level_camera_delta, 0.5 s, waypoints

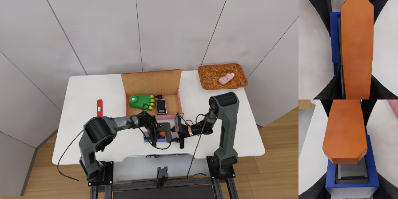R 91 1022 322, -83 56 -3, -3 0 100, 45. L 20 983 318, 22 97 -1, 2 -1 -100, 31. Camera 1051, -2 88 48, 100 2 0

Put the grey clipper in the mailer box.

R500501501500499501455 L480498500500499497469
